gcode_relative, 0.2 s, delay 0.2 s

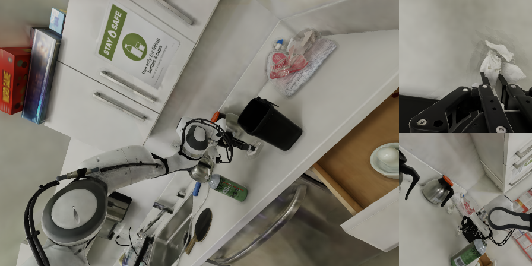R 679 17 43, 12 -12 -99, 70 71 0, 14. Camera 200 -488 454, 61 75 -23, 23 -46 -86

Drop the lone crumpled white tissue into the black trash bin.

G91 G1 X-5.3 Y0.5 Z38.1 A0.0 B0.0 C0.0 S0.0
